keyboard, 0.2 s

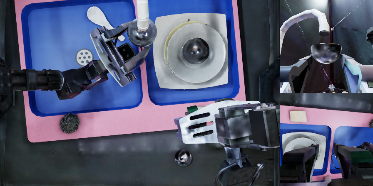R 121 568 -50, -20 98 -4, -96 -20 -18, 26. L 5 617 120, 69 -58 43, 53 0 -85, 52. Camera 859, 1 100 -1, 100 -1 0

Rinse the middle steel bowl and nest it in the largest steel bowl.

R> a4 r2 w6 L> r2 s5 e1 x5
